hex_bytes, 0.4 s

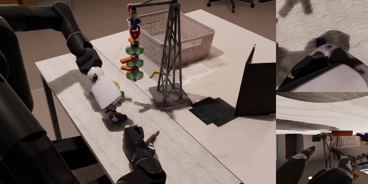R 15 644 652, 49 36 79, -85 1 53, 34, tips 6 92 171, 8 147 179, -12 101 122, -23 102 121, -37 101 123. L -85 664 792, 19 98 3, 25 -2 -97, 28, tips 29 107 163, 31 160 167, 30 111 106, 50 114 101, 65 118 97. Camera 683, -1 58 82, 100 1 0

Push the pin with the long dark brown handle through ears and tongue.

800800800800800800A7F8008008008008008008008008008008008008008008008277F778D7FC8017F7DDC80080D7FD8007F07FD800800800800800800800800800
